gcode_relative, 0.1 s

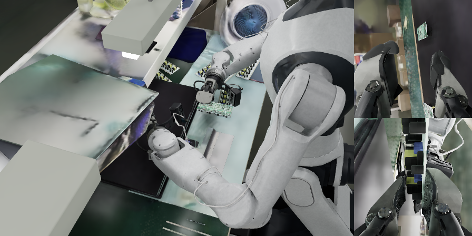R 304 -25 162, 0 100 0, 1 0 100, 17. L 492 82 142, 63 -72 -28, -29 12 -95, 30. Camera 90 878 1044, 23 -66 -72, -94 -33 0

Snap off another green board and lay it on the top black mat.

T1 G91 G1 X0.0 Y0.0 Z0.0 A0.0 B0.0 C0.0 S0.0
T2 G91 G1 X-14.1 Y-3.4 Z3.0 A-1.1 B-1.1 C-3.2 S30.1
